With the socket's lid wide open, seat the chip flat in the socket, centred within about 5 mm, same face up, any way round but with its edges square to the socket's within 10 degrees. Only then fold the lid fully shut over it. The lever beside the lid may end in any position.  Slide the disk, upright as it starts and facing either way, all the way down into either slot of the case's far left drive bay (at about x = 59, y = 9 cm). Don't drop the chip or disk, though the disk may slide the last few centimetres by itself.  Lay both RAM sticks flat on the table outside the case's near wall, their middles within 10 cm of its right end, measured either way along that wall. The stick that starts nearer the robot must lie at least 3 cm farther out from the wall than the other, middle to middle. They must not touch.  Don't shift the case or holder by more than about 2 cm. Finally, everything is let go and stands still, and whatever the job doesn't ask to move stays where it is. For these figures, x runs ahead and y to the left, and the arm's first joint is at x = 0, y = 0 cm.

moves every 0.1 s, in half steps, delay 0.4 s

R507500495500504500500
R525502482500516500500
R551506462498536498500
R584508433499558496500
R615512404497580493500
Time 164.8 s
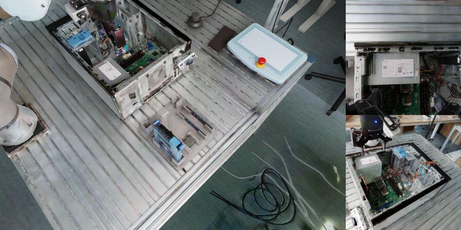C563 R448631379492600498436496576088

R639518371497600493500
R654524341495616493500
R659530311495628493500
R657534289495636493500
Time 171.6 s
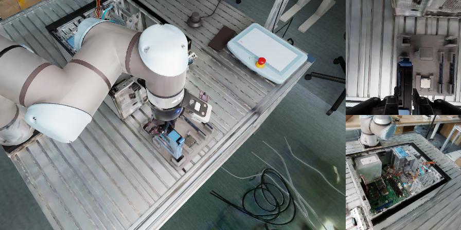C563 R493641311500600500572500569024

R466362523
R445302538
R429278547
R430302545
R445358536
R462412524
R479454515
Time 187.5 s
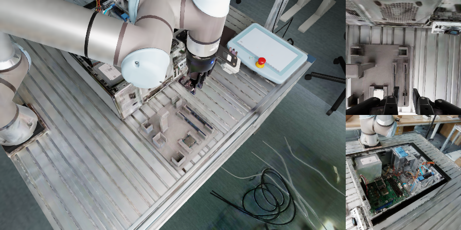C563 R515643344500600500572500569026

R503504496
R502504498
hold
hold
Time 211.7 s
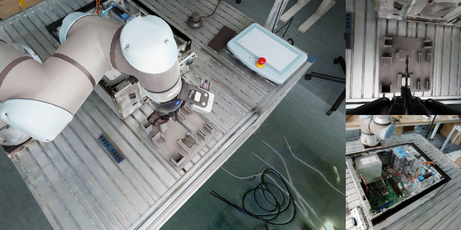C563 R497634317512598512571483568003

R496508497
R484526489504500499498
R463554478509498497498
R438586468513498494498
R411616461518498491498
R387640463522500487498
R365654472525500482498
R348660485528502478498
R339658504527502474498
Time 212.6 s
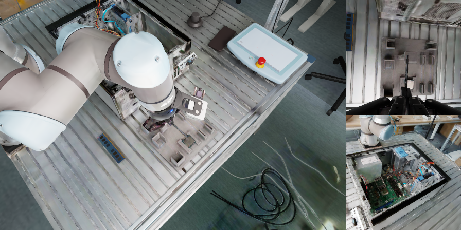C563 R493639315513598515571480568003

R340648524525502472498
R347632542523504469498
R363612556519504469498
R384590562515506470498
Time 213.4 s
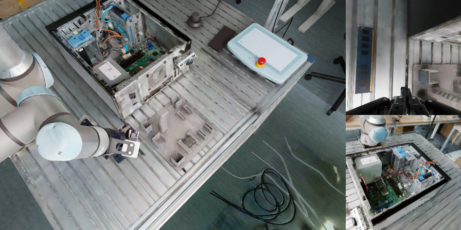C563 R460674315530589534565454561003

R488508510
R495504503
hold
hold
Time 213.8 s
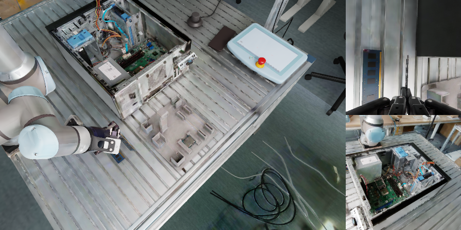C563 R450681321539584537562447557003

hold
R500512500
R500522500
R500528500
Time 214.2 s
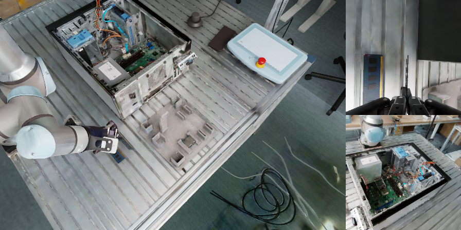C563 R449682322540584537562445557003

R500522500500500500516
R500516500500500500516
R500508500500500500516
R500504500500500500516
hold
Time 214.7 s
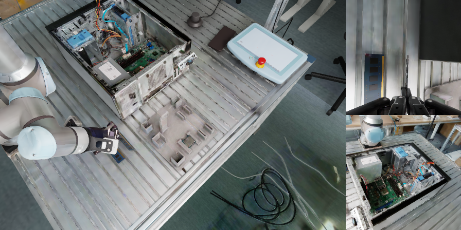C563 R449684322540584537561445557003

hold
hold
hold
hold
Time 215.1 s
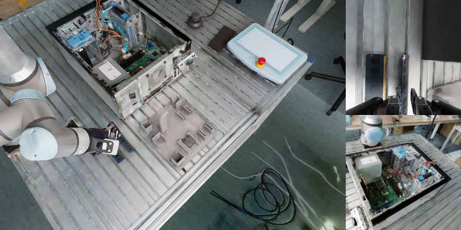C563 R449685322540584537561445557019

hold
hold
hold
R495490495
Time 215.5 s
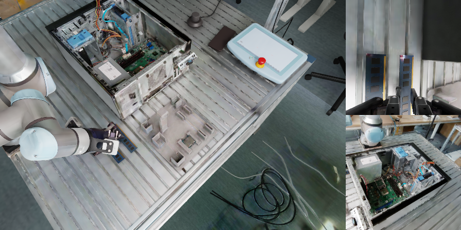C563 R449685322540584537561445557019

R491480492
R486470488
R488470486
R488464486498500500534
R492460488498500500534
R491456490498500500534
R493454491500500500533
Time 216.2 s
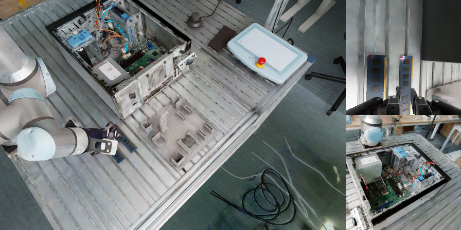C563 R448683322540584538561445557019

R495462493500500500518
R497472493
R499482496
R499490496
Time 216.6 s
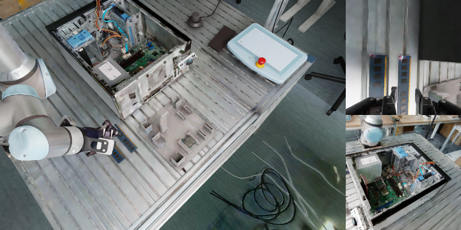C563 R447679320540584537561445557041

R500494498
hold
hold
hold
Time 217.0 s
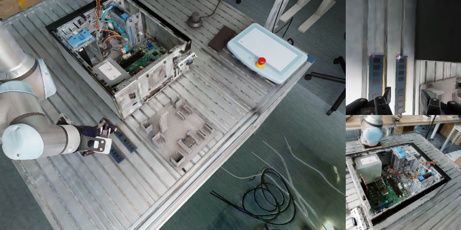C563 R447675320540584537561445557052

hold
hold
hold
R503498496498496500500
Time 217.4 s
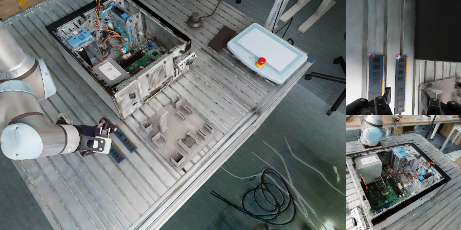C563 R447675320540584537561445557052

R512492486492486501500
R529482472486468502500
R552468458475448504500
R578454446467426505500
R609440439459408503500
R639428442453392504500
R668420451449380504500
R692412469447370503500
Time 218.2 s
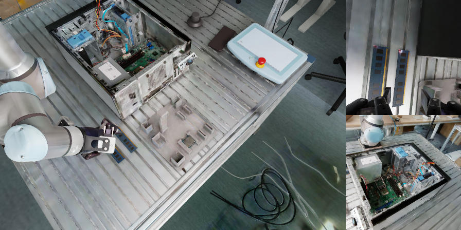C563 R450672316535586537555449567052

R710408490447366503500
R718408516449366504500
R716410540451372502500
R705416558455382503500
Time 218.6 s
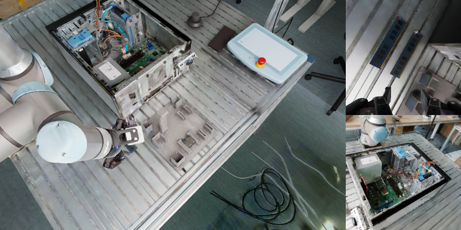C563 R465664309519593531522465591052

R681426571461396502500
R650438572469414503500
R610454559477436502500
R570472542486458502500
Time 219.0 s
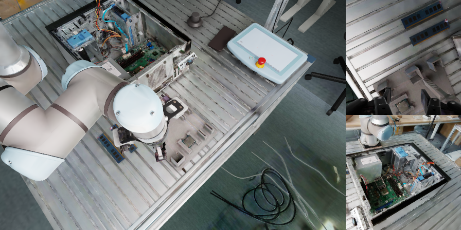C563 R490653308505599516469486594052

R540484527492476501500
R520494515496488501500
R509498510498494502500
R503500505
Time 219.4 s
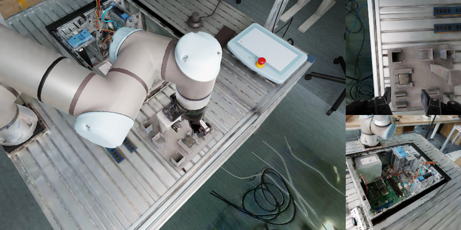C563 R509645316501600503437498577052

R501502504
hold
hold
hold
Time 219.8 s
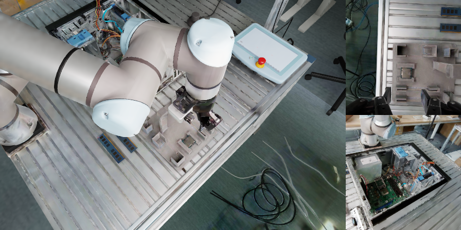C563 R513644318500600500431500572052

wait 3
R500522498
R505578495
R503652494
R495712495500502500500
R484736497
R480708499
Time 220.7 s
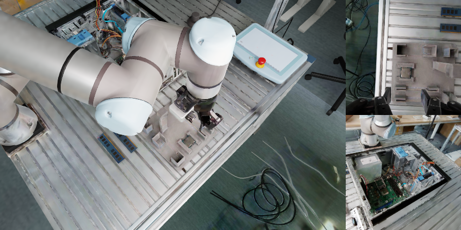C563 R513645319500600500430500572052

R480648501
R486592500
R490550500
R494524499
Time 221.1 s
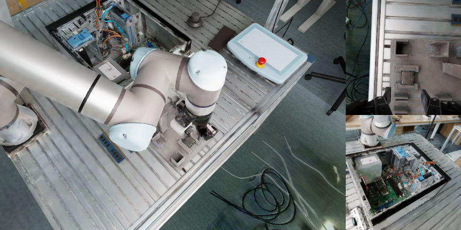C563 R513666318500600500431500572052

R496512499
R498506498
hold
hold
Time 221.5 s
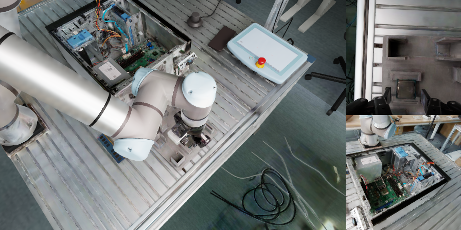C563 R511680318500600500431500572052

hold
hold
hold
R500502500
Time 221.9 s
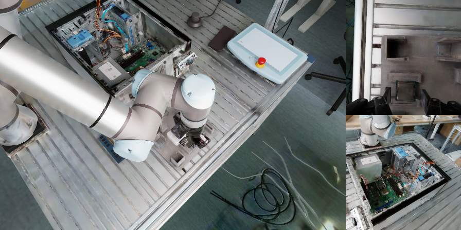C563 R511681318500600500431500572052

R500504502
R500508502
R500510502
R500512502500502500500
R500510502
R500510502
R500510502
R500510500
R500510500
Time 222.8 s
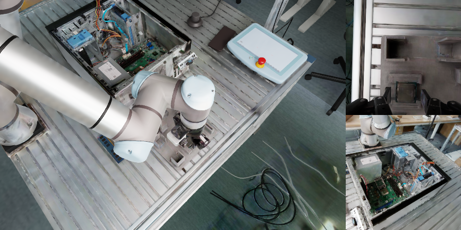C563 R511682318500600500431500573052

R500508502
R500508502
R500508502
R500508502
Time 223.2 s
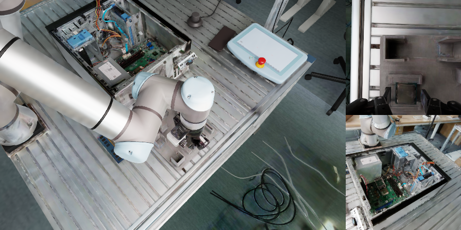C563 R511683318500600500432500573052

R500510502
R500508502
R500506502
R500504502
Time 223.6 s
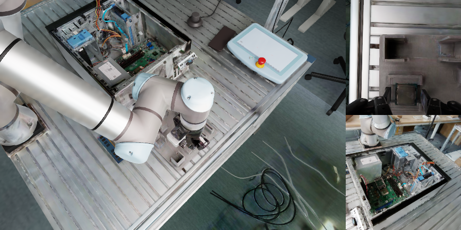C563 R511684318500600500432500573052

R500502502500500500460
R500502500500500500460
R500500500500500500460
hold
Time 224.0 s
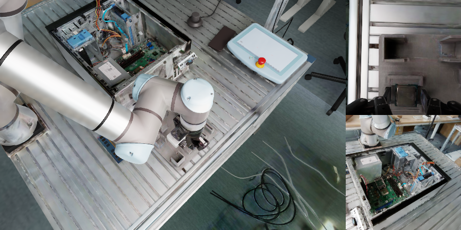C563 R511685318500600500432500573052

R500500500500500500463
R500500500500500500464
R500500500500500500464
hold
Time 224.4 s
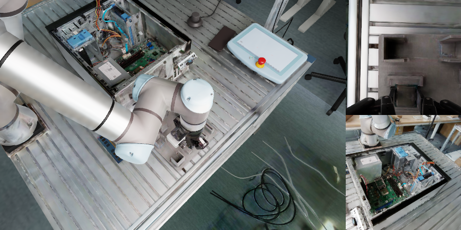C563 R511686318500600500432500573037

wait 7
R500488500
R500476500
R500470500
R506460503
R509454506
R511450508
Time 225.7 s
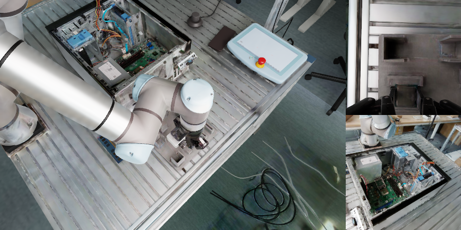C563 R511685318499600500432500573037

R513448508
R513448508
R513456508
R509466506
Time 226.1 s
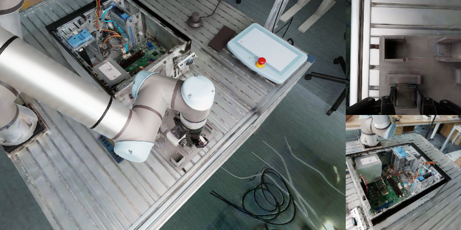C563 R511682318499600500432499573037

R508476503
R506484501
R504490501
R502492500
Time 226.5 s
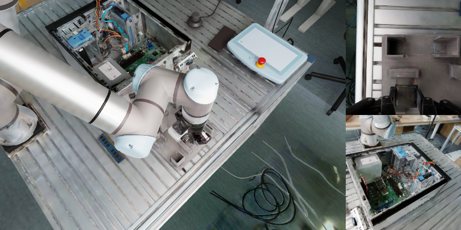C563 R512677320499600500432499573037

R502494500
R502494498
R502496498
hold
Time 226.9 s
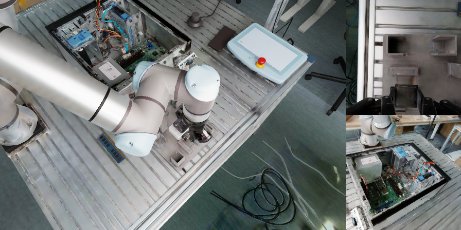C563 R512675320499600500432499573037

hold
hold
hold
hold
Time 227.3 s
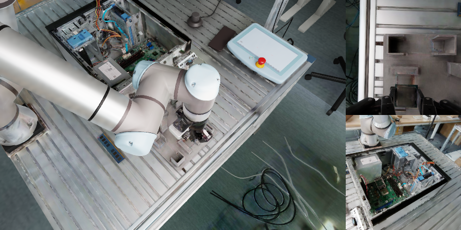C563 R513674320500600500432500573037

R496486526
R485444591
R461384684
R461392674
R423344745
R434378692
R386338749
R404374691
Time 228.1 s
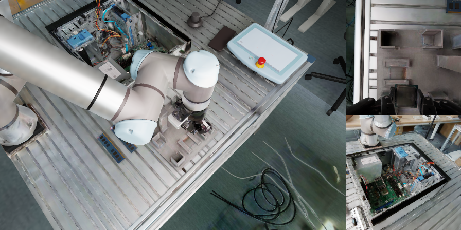C563 R511668329500600500432500573037

R352342731
R380380673
R338360694
R373396641
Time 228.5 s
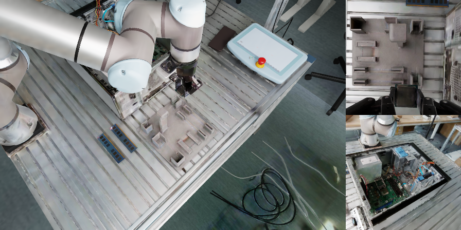C563 R503651355500600500432500573037

R353390642
R370410614
R401434583
R435458552
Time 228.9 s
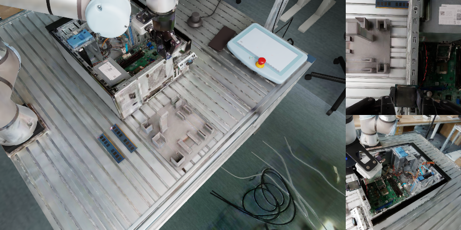C563 R487635379500600500432500573037

R463476528
R482488513
R493496505
hold
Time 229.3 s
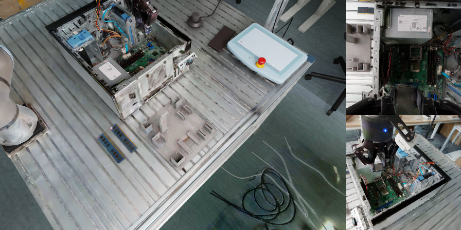C563 R472624393500600500432500573037

R507504497
R507504495
R507504495
R507504495
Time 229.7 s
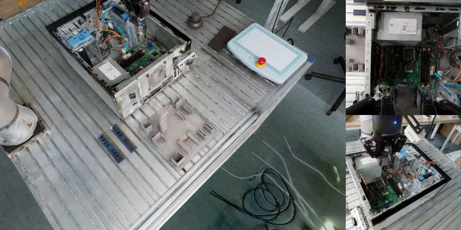C563 R468621396500600500432500573037

R505504497
R502502498
hold
hold
hold
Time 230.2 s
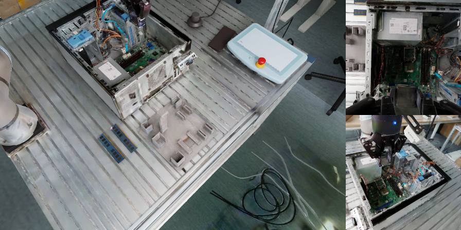C563 R469621396500600500432500573037

hold
R502514502
R507552505
R513608508
R510670512
R502720512
R486752510
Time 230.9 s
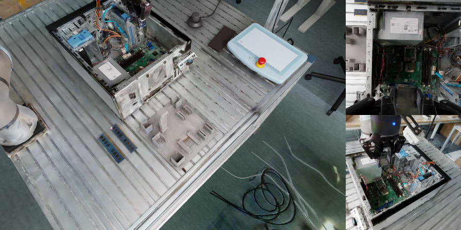C563 R469622396500600500432500573037

R483702505
R467704503
R454690498
R448678495
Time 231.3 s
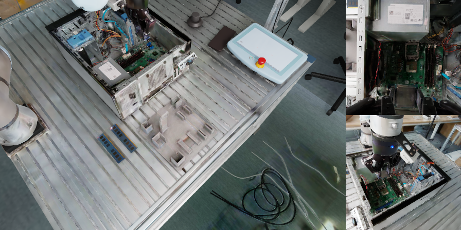C563 R471639397500600500432500573037

R450644494
R462598496
R474560498
R484532499
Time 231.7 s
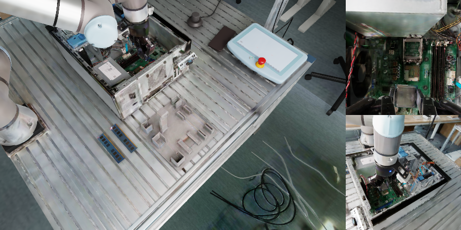C563 R468664398500600500432500573037

R492516499
R494508499
R496504499
hold
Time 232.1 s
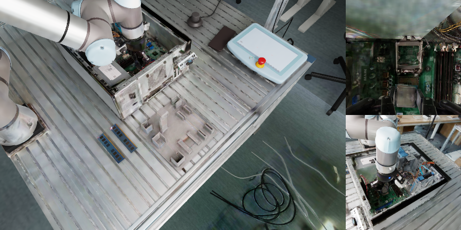C563 R463678397500600500432500573037

hold
hold
hold
hold
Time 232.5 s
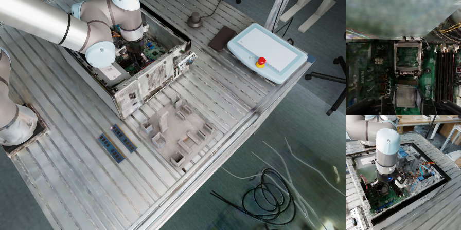C563 R463680397500600500432500573037

R500502500
R500506500
R500508500
R502510500
R502510500
R500508500
R500508500
R500508500
R500508500
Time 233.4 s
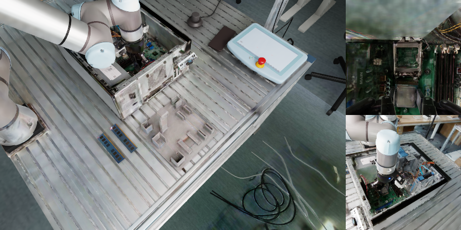C563 R462680397500600500432500573037

R500508500
R500510500
R500510500
R500510500
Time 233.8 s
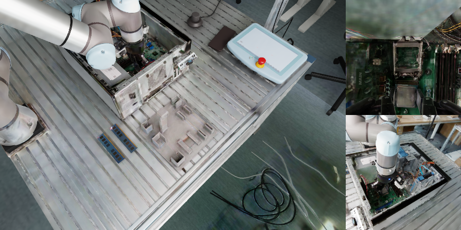C563 R463681397500600500432500573037

R500508500
R500506500
R500504500
hold
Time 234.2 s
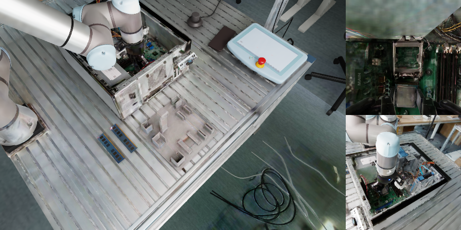C563 R462683397500600500432500573037

hold
hold
hold
hold
